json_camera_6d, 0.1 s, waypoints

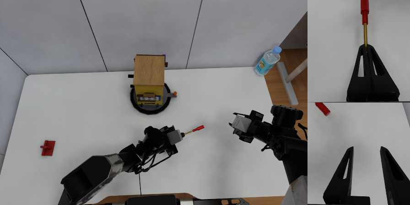R 295 63 757, -45 -27 85, 37 -92 -9, 37. L 113 133 840, 82 -21 54, 38 90 -23, 4. Camera 879, -1 -42 -91
{"right": {"position": [0.295, 0.063, 0.757], "rotation": [-0.812, -0.278, -0.513, 0.375, -0.923, -0.092], "gripper": 0.037}, "left": {"position": [0.113, 0.133, 0.840], "rotation": [0.439, -0.388, -0.810, 0.377, 0.898, -0.226], "gripper": 0.004}}

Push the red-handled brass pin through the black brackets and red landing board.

{"right": {"position": [0.273, 0.067, 0.771], "rotation": [-0.798, -0.207, -0.566, 0.259, -0.966, -0.011], "gripper": 0.037}, "left": {"position": [0.069, 0.121, 0.841], "rotation": [0.455, -0.293, -0.841, 0.277, 0.944, -0.179], "gripper": 0.000}}
